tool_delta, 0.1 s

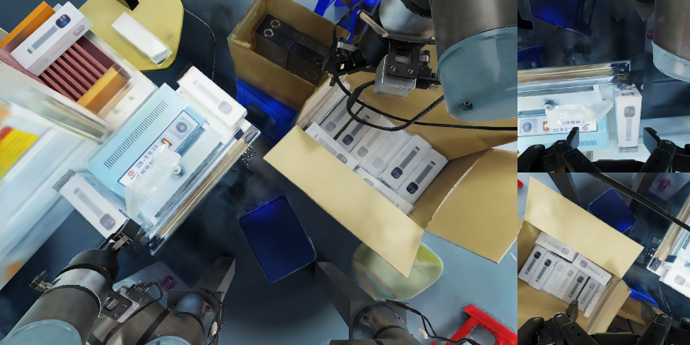R 174 442 226, 0 100 1, -98 0 19, 88. L -323 530 -69, -31 90 31, -72 0 -70, 88. Camera 780, -2 99 14, 100 2 0

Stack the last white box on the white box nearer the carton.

R483487524501500502500 L500500500
